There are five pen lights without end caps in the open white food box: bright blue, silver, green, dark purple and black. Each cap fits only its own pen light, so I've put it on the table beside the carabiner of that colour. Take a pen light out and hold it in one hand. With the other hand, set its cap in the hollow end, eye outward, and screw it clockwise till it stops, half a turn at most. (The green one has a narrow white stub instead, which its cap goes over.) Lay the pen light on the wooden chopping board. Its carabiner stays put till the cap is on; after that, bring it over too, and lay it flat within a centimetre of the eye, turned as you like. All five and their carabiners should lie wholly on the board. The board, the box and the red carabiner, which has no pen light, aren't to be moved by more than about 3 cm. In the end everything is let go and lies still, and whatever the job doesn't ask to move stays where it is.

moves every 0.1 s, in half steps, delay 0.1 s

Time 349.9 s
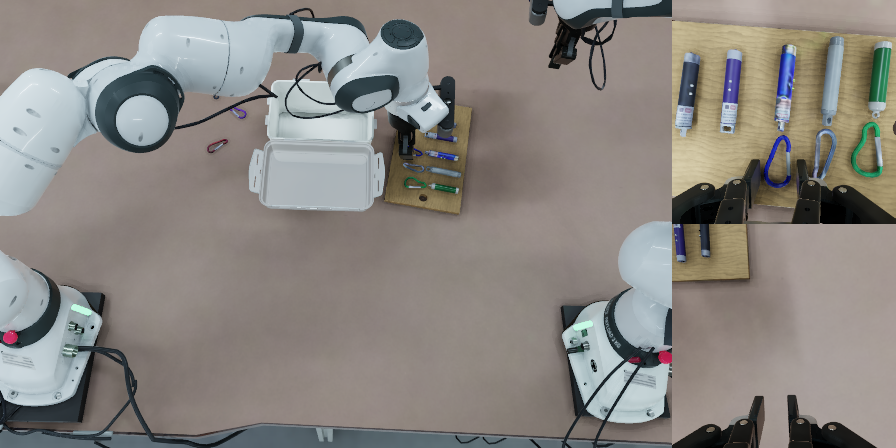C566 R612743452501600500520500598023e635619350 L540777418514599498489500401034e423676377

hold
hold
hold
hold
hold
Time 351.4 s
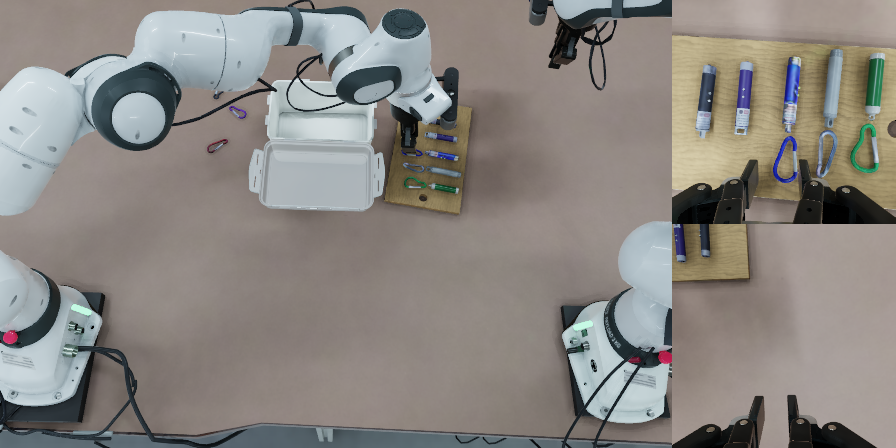C566 R612743452501600500520500598023e635619350 L540766421516599498486501401039e421670377

L405390504497518503500
L384410501497520503500
L370424498497522503500
L367444498497524503500
L362456502497522503500
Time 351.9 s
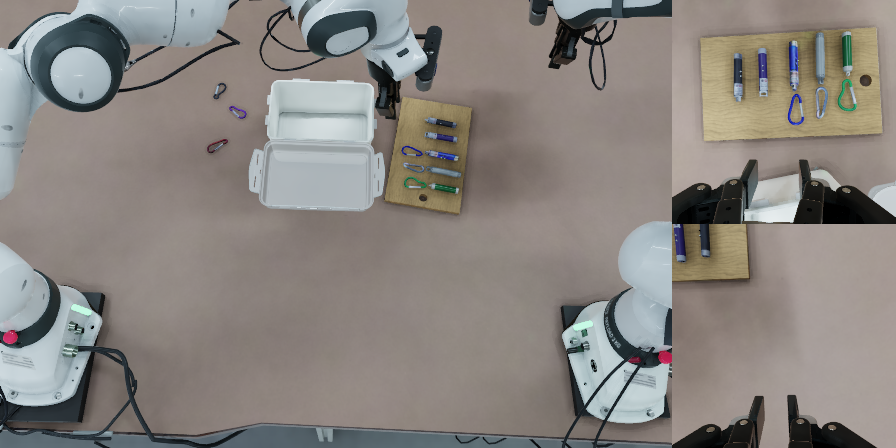C566 R612743452501600500520500598023e635619350 L525747427516599495473500404039e408655381

L364468500500520503500
L393482491500514503500
L399490488500514500500
L400496490500514500500
L391500495500516497500
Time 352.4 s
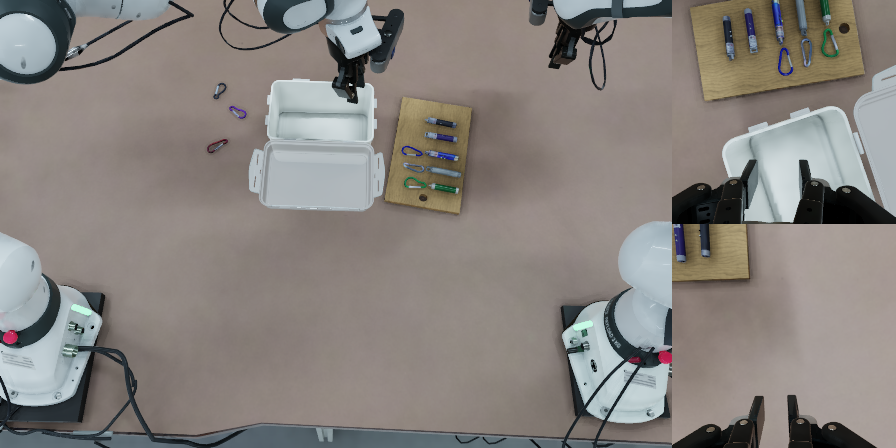C566 R612743452501600500520500598023e635619350 L507743431514599493463498407039e394645383

L405500496501512499500
L400498498501512499500
L398498497501512499500
L391496498501514499500
L406498493501512499500
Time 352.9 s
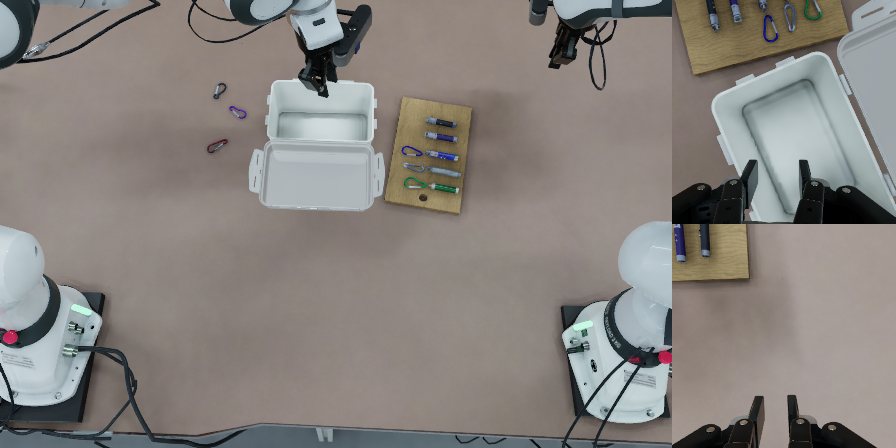C566 R612743452501600500520500598023e635619350 L493743435514598490454498411039e384641383

L401498494501512499500
L398500494501512499500
L391502498501514499500e438448464
L406502493503512500500e448452463
L403508496504512499500
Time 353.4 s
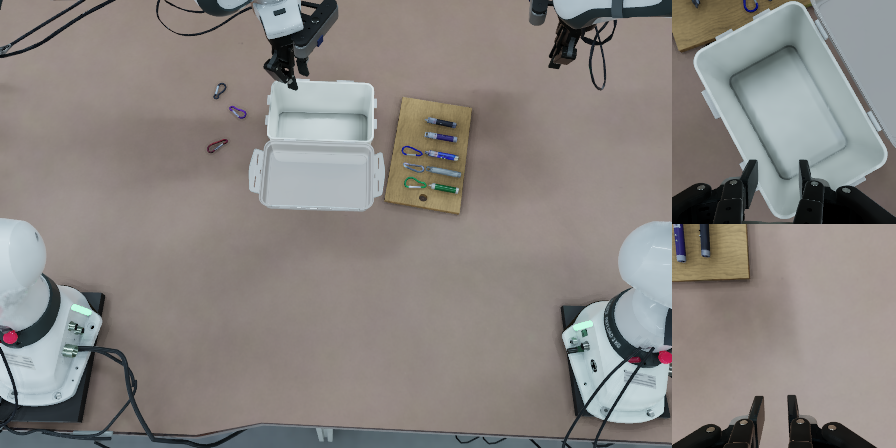C566 R612743452501600500520500598023e635619350 L477743439515598488446498416039e375637382

L401514494504512499500
L394520495504514499500
L409520490503510500500
L410530492503510500500
L411538490501512499500
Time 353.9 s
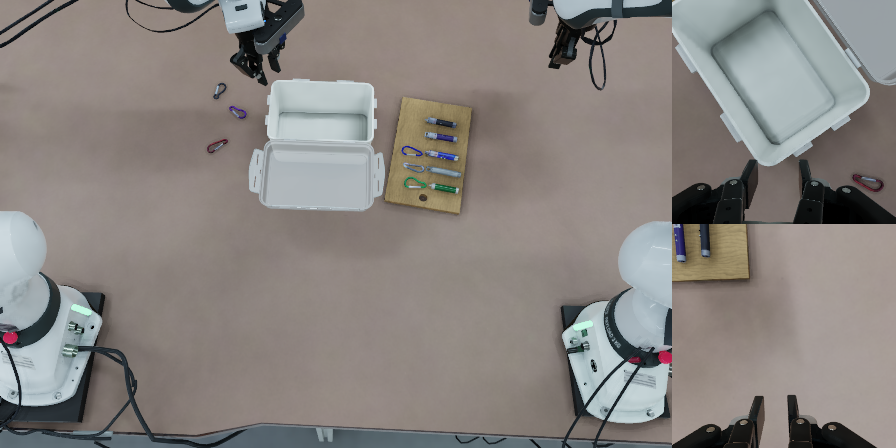C566 R612743452501600500520500598023e635619350 L463746443515598487439499421039e367635381

L407548492501514499500
L421542490503512500500
L435558490503508500500
L448576490503506500500
L455594489503504500500
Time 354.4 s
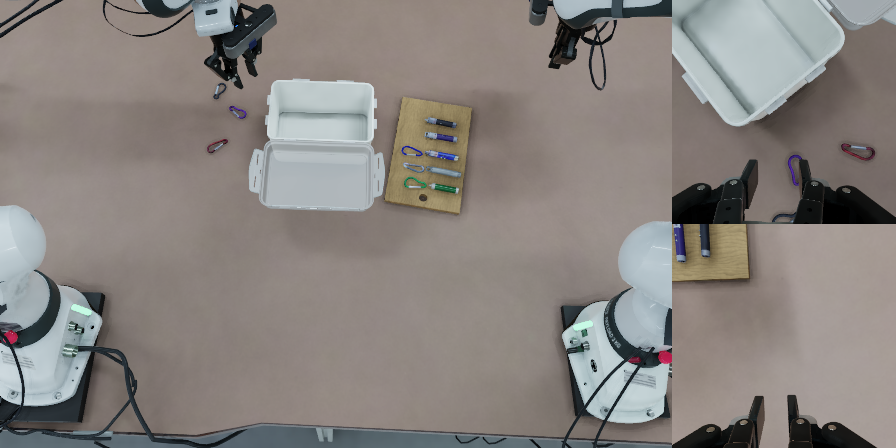C566 R612743452501600500520500598023e635619350 L451752445515598485434498425039e362636382

L467580489
L478580487
L489574488506504500500
L492564488507504502500
L494558487507502502500
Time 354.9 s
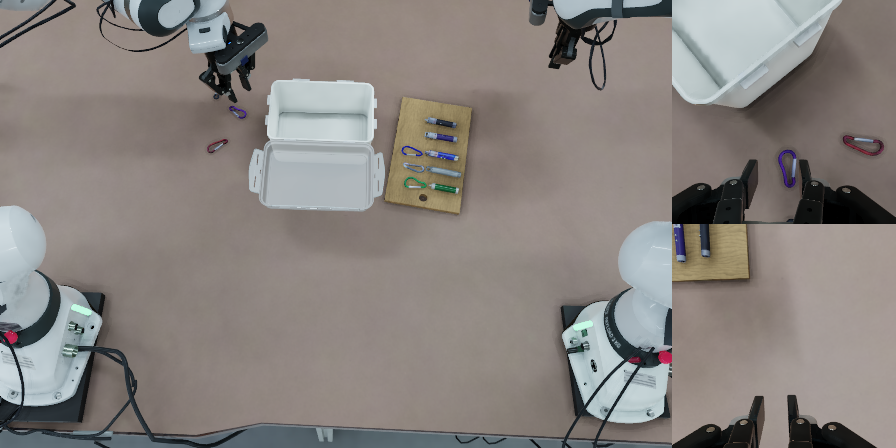C566 R612743452501600500520500598023e635619350 L448765445516597484433498426039e360640386

L492552488507502502500
L491544490505500503500
L491540490505500503500
L492530491505500503500
L493528493507498502500
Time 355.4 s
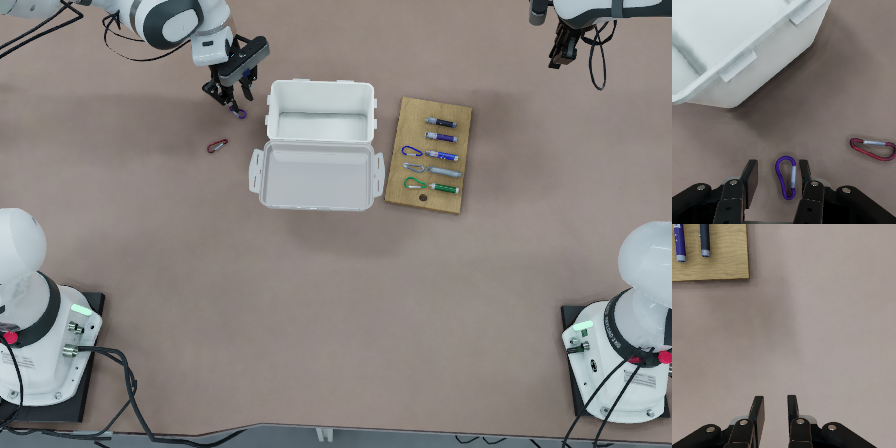C566 R612743452501600500520500598023e635619350 L448772444515597484432498427039e361644388

L493528495507498502500
L493528495507498502500
L492526494505498503500
L493526493505498503500
L495520494505498503500
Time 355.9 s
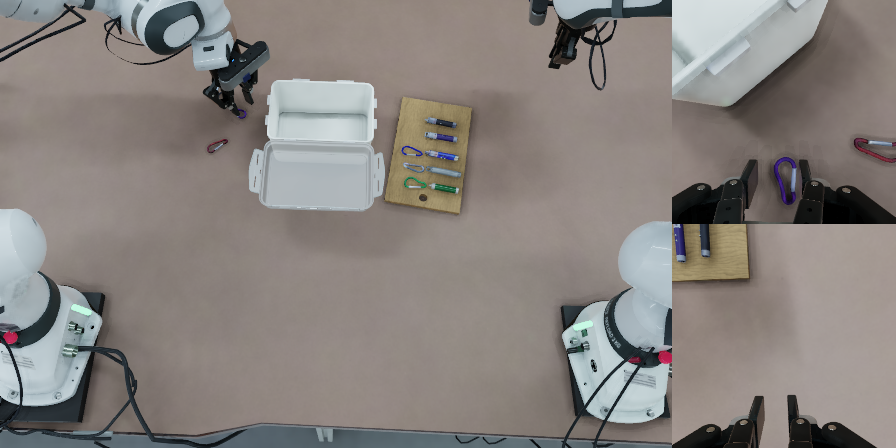C566 R612743452501600500520500598023e635619350 L448775444515598484432499427039e362645389

L496516496505498503500
L496512496507498502500
L495510497507496502500
L495510497507496502500
L493510495505496503500
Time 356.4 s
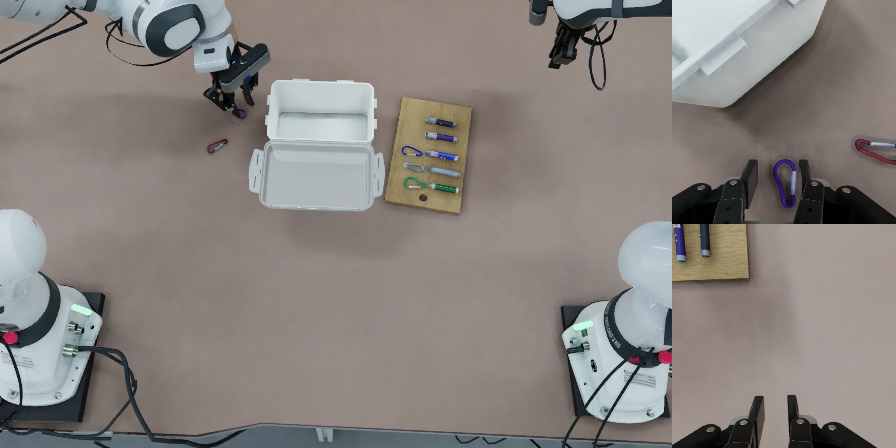C566 R612743452501600500520500598023e635619350 L448775444515598485432499427039e362645389

L495510491
L495508488
L496504490
L495500494
L496498498
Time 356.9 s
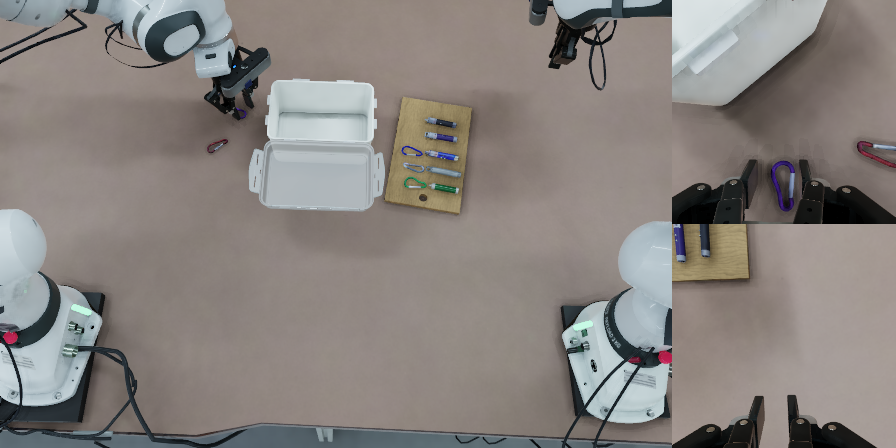C566 R612743452501600500520500598023e635619350 L448777443515598486433500426039e362646390

L496496501
L494494502
L494494502
L496494501
L496494501
L496494501
L496496501
L494498500
L496498498
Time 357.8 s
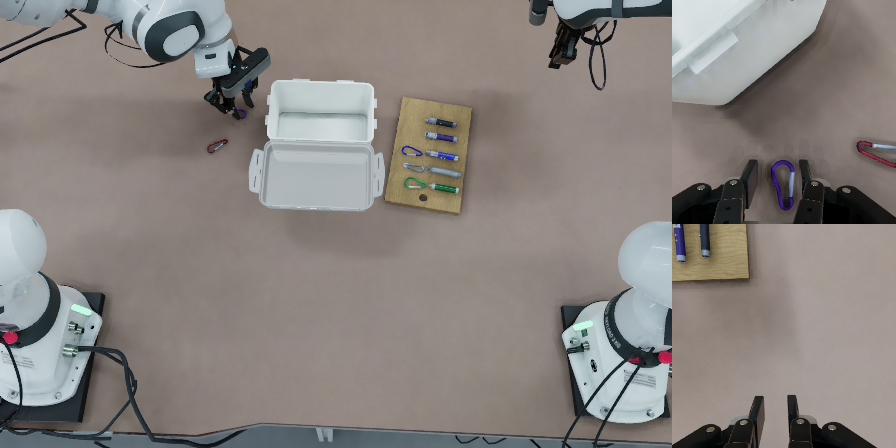C566 R612743452501600500520500598023e635619350 L447777444514598487433500426039e362645389

L497500497
L499500496
L499500496
hold
hold
hold
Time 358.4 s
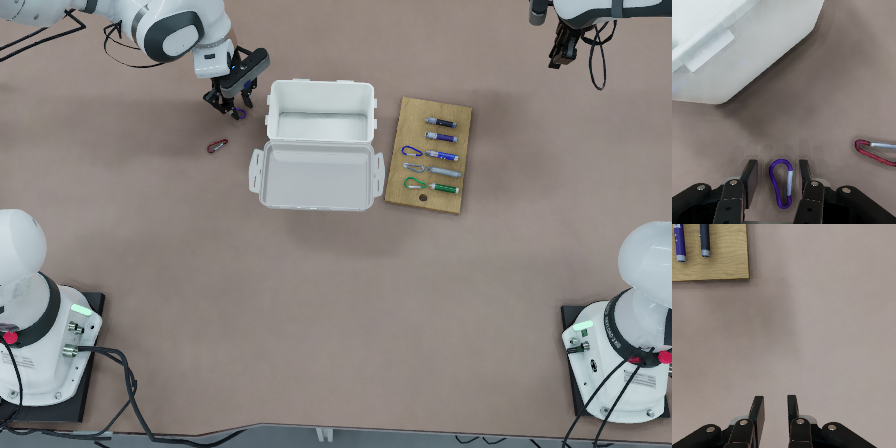C566 R612743452501600500520500598023e635619350 L447777443514598487433500426039e362645389

hold
L501504499
L501508499
L501512499
L503516500
L504516502
L505516503
L508514503
L508514503
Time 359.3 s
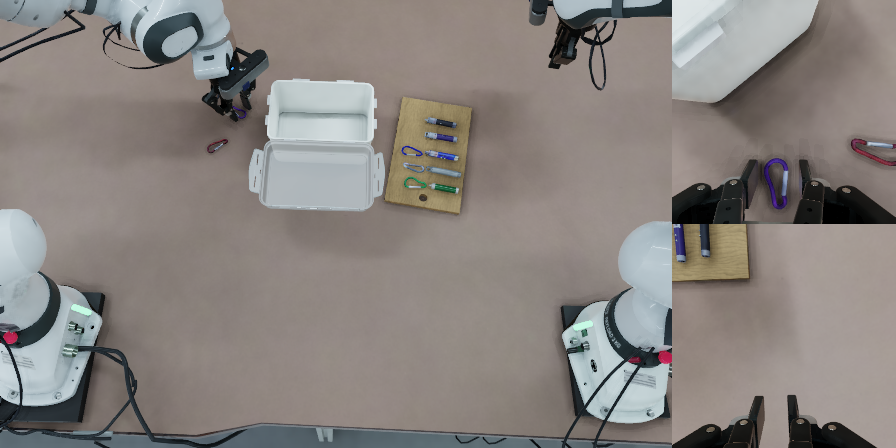C566 R612743452501600500520500598023e635619350 L446777443514598486433499426039e362645389

L508514503
L510516505
L510516505500500497495
L511514504500500497495
L513514502500500497492
L514514504
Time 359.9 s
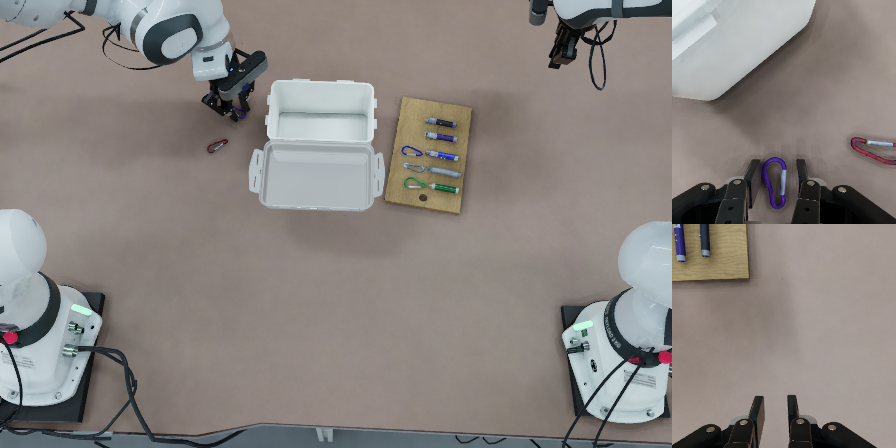C566 R612743452501600500520500598023e635619350 L446778443514598486433499426034e362645389

L514512504500500497494
L511512504
L510510505501500499495
L507508505
L507508505
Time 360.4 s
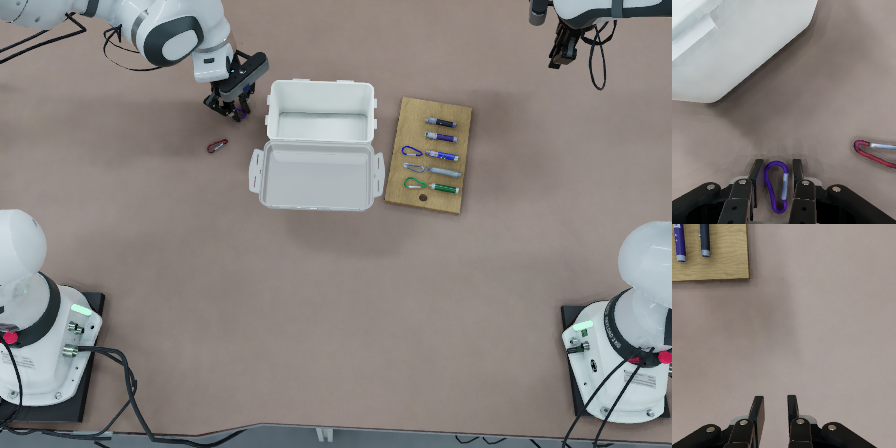C566 R612743452501600500520500598023e635619350 L447779443514598487433500426026e362646390

L505508503
L505508503
L505508503
L505508503
L505508503
L505508503
L505508503
L505508503
L505508503
L505508503
L505508503
L505508503
L505508503
L505508503
L505508503
L505508503
L505508503499500499491
L505506503499500499491
L505504503499500499474
L505502503499500499479
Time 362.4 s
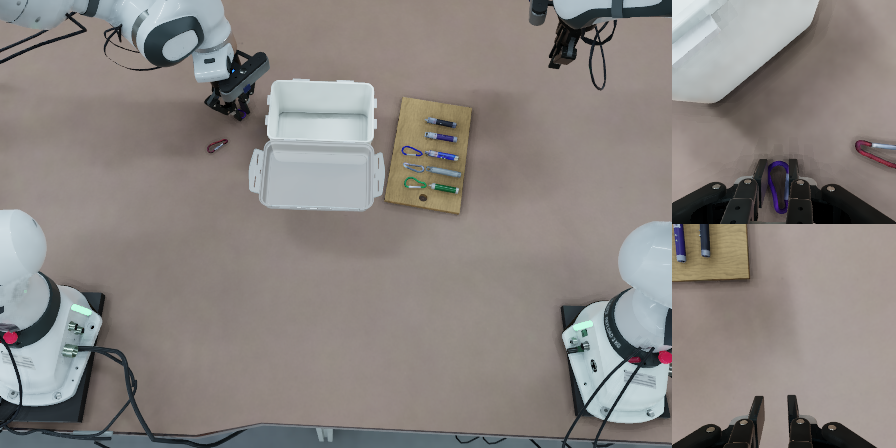C566 R612743452501600500520500598023e635619350 L447779443514598487433500426022e362646390

L505456503499500499479
L505408503499500499479
L511362501
L510328496
L498360491
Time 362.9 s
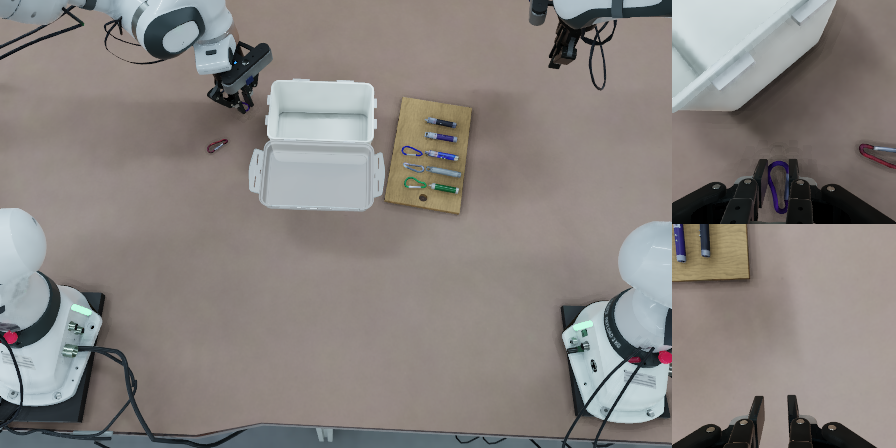C566 R612743452501600500520500598023e635619350 L450768444517598488433502426022e361643387

L522374483497494503490
L554388474494488500490
L577408466492484497490
L588422467490484495490
L590434471492484497490
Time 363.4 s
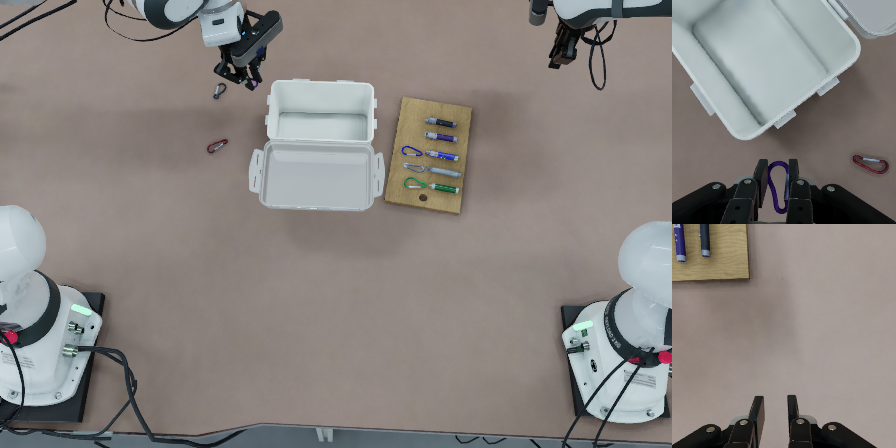C566 R612743452501600500520500598023e635619350 L460750443518598491438504422022e363635381

L566450479492488497490
L568458480490488498490
L573466480489486496490
L585470481490484495490
L572476482490488495490
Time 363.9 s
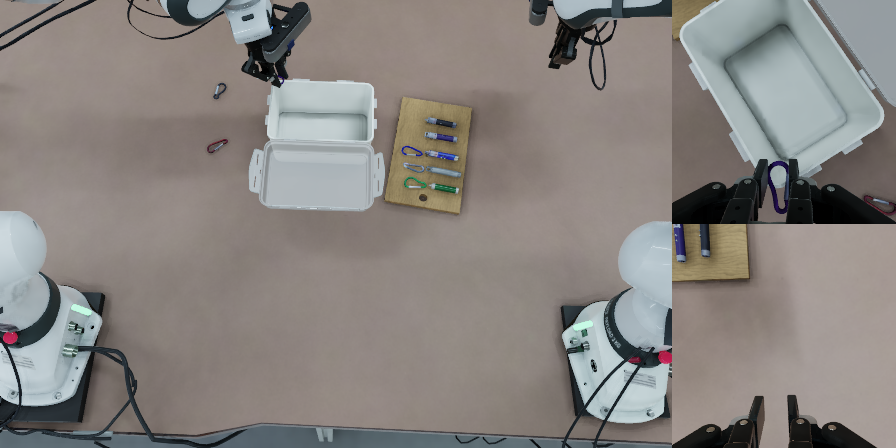C566 R612743452501600500520500598023e635619350 L474745440521598492445505417022e370635381

L580482482489488494490
L587486484489488494490
L597488486488484492490
L583490488489488491490
L587490487489488491490
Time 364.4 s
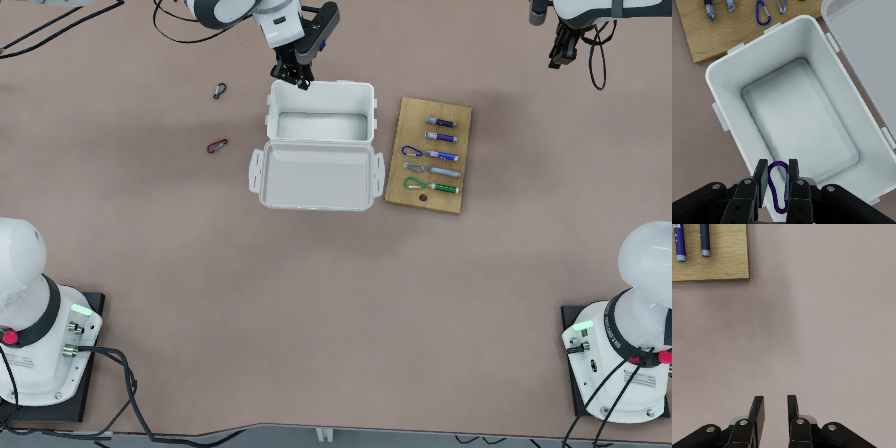C566 R612743452501600500520500598023e635619350 L488744437523597492451504413022e377638382

L590490490489486491490
L601488491491484490490
L584488492492488491490
L588488491492488491490
L593488493491488492490
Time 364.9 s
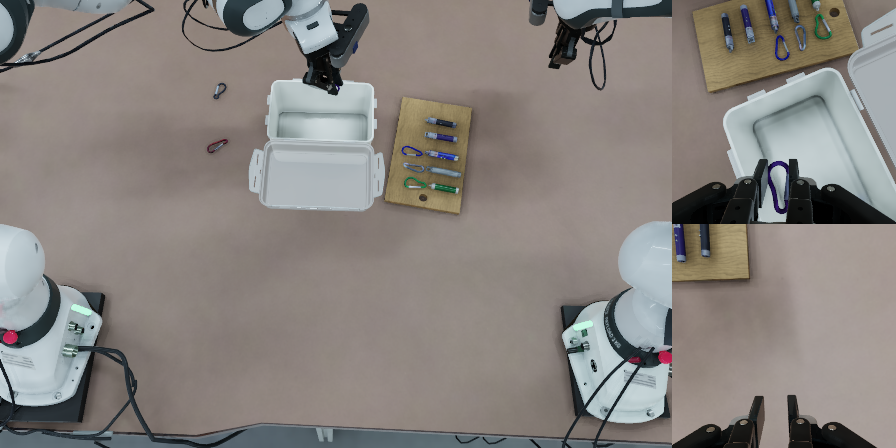C566 R612743452501600500520500598023e635619350 L502744434526596492458504410022e385642384

L601486493492486491490
L584488495493488493490
L588494494492488494490
L590500495493486493490
L598504496492486491490
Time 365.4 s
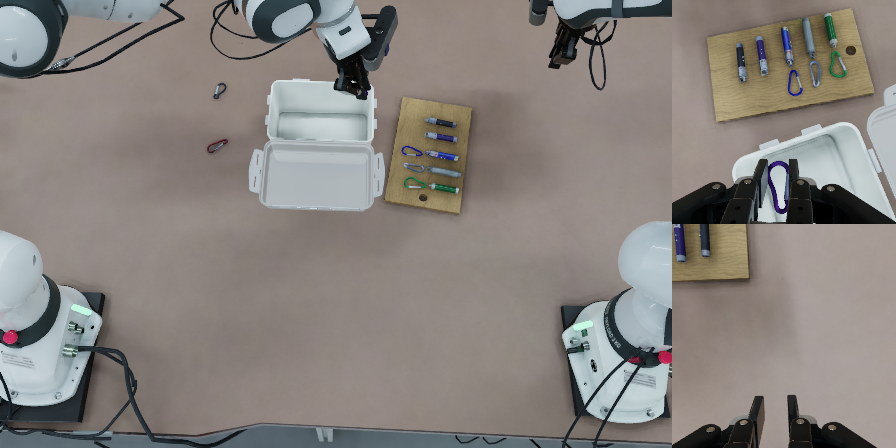C566 R612743452501600500520500598023e635619350 L517745432530595492465503406022e394648384

L581502498493488493490
L582514499493488493490
L585522502493488493490
L591530503495486491490
L576522505495488491490
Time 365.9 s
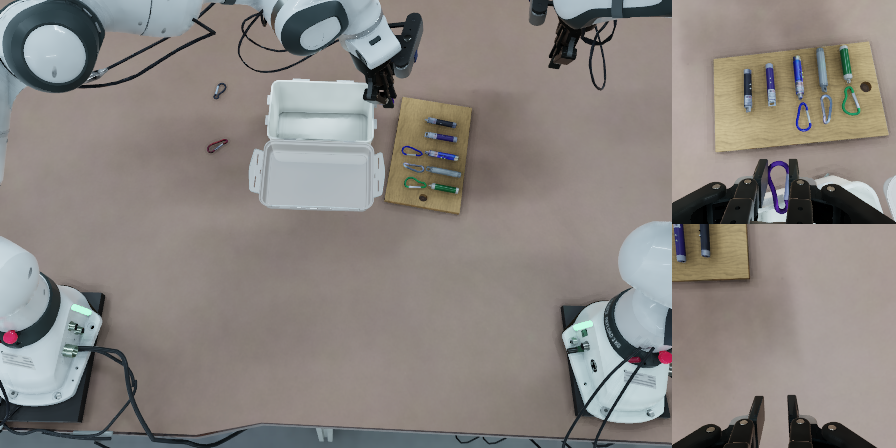C566 R612743452501600500520500598023e635619350 L530749429533594492472502404022e404656384

L573534504496490493490
L569542506496490493490
L569548508496488493490
L556554509498490494490
L542554511499494496490
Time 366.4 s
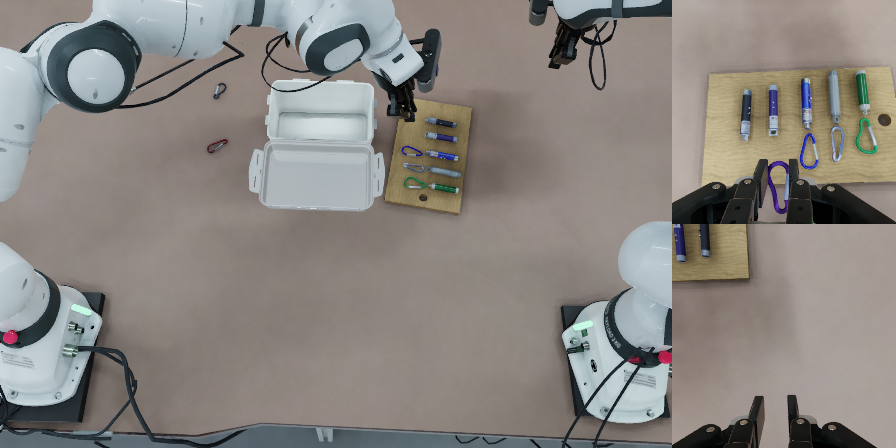C566 R612743452501600500520500598023e635619350 L541760427536593492478500402022e412666384

L527540516
L519528518
L513518518
L510512518
L510508515
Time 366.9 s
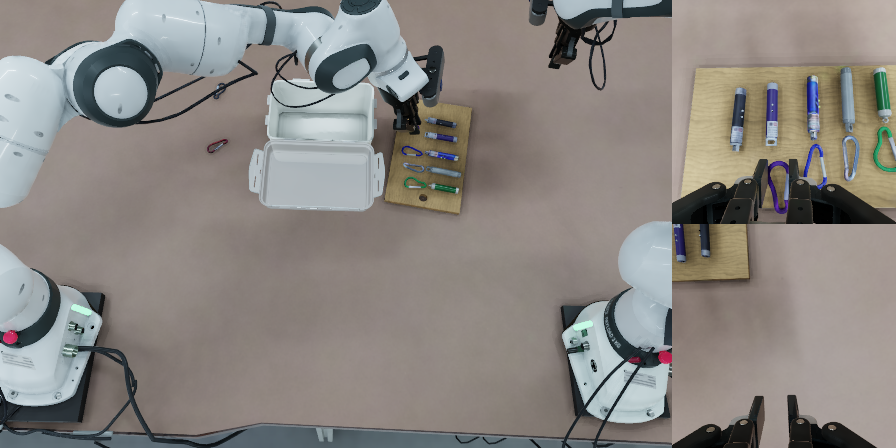C566 R612743452501600500520500598023e635619350 L543769427536593492479499402022e416673383

L512502513
L513500512
L515500511
L513498512
L513500512
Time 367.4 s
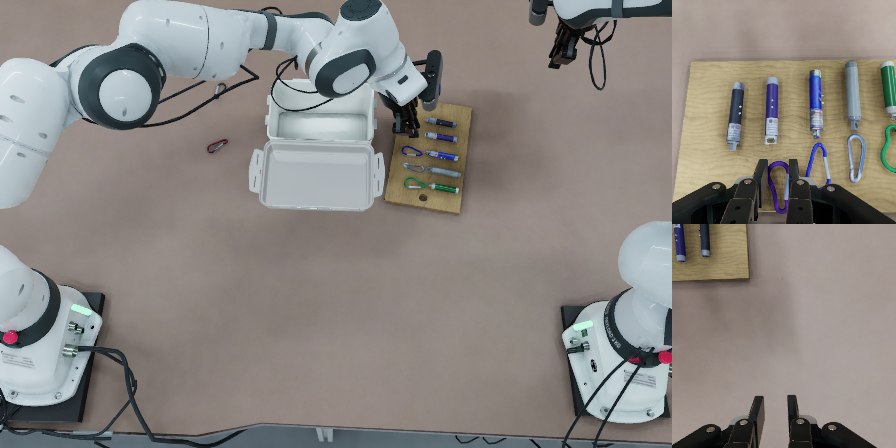C566 R612743452501600500520500598023e635619350 L543772427536593492480499402022e416675383

L515500514
L515496514
L515492514
L513488512
L512486513
